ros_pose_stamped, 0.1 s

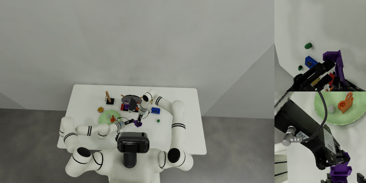R 318 -43 129, -20 23 -95, 96 -18 -24, 55. L 323 1 131, 46 -54 -70, -1 79 -62, 3. Camera -86 -41 1330, 49 0 -87, -2 -100 -1
right_pose: {position: {x: 0.3180, y: -0.0425, z: 0.1292}, orientation: {x: -0.767, y: -0.624, z: 0.005, w: 0.152}}
right_gripper: {position: 0.0547}
left_pose: {position: {x: 0.3228, y: 0.0009, z: 0.1310}, orientation: {x: -0.083, y: 0.919, z: -0.315, w: 0.223}}
left_gripper: {position: 0.0028}

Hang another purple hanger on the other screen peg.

right_pose: {position: {x: 0.3129, y: -0.0373, z: 0.1126}, orientation: {x: -0.767, y: -0.623, z: 0.011, w: 0.152}}
right_gripper: {position: 0.0551}
left_pose: {position: {x: 0.3227, y: 0.0008, z: 0.1311}, orientation: {x: -0.084, y: 0.919, z: -0.315, w: 0.223}}
left_gripper: {position: 0.0000}
